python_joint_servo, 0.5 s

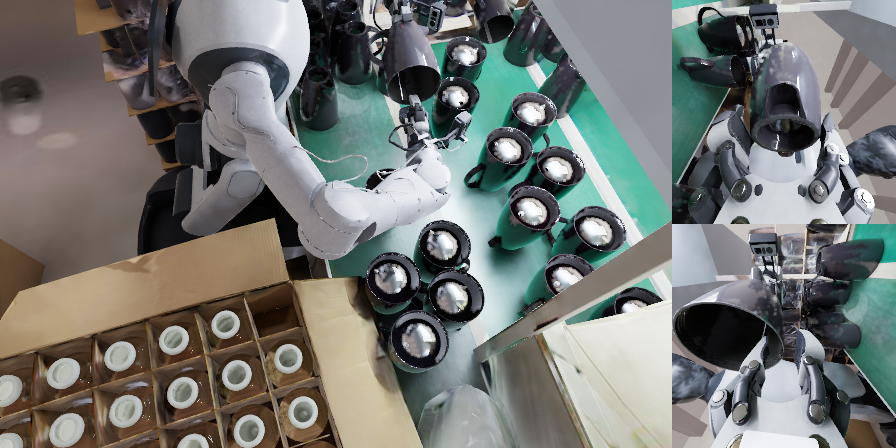R joints 11 -30 -33 -97 86 -29 52, 380 -88 323, 1 100 0, 0 0 -100, 35. L joints 2 -27 10 -101 -82 -21 -50, 379 72 384, 0 -100 0, 0 0 100, 91. Camera 129 -823 1147, 4 45 -89, 100 -8 0
right.servo_j([0.192, -0.517, -0.571, -1.693, 1.498, -0.509, 0.910])
right.gripper.move(0.035)
left.servo_j([0.033, -0.469, 0.174, -1.766, -1.429, -0.367, -0.881])
left.gripper.move(0.091)

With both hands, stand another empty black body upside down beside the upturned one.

right.servo_j([0.163, -0.543, -0.535, -1.723, 1.468, -0.494, 0.848])
right.gripper.move(0.000)
left.gripper.move(0.051)
